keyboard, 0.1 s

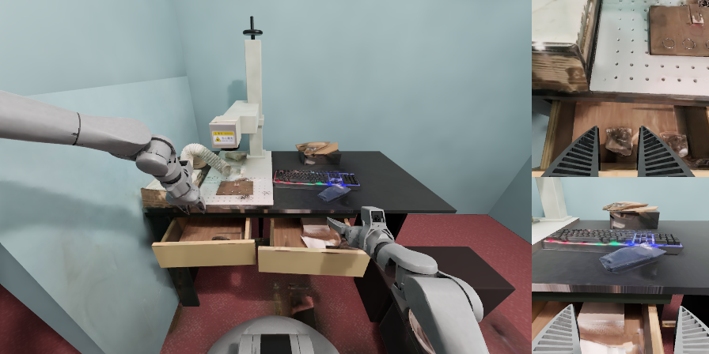R 297 501 544, 0 41 91, 100 0 0, 119. L -274 487 586, -2 90 44, 100 0 4, 48. Base. Camera 510, 0 50 87, 100 0 0

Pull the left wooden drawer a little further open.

L> d1 f5 s2 k1
